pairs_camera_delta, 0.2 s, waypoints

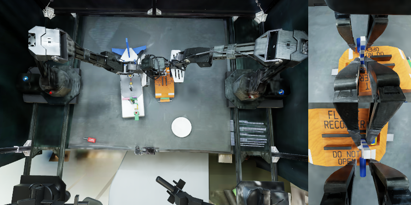R 87 -148 945, -23 16 96, -6 -99 15, 19. L 41 -147 936, 92 4 40, 3 98 -18, 6. Camera 963, 0 -18 -98

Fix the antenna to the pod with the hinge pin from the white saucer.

R: position x=+3 y=+0 z=-2 rotation rx=-0.5 ry=-10.1 rz=+1.6 grip=-1 | L: position x=+1 y=+0 z=+0 rotation rx=+0.0 ry=+0.2 rz=-0.3 grip=-6
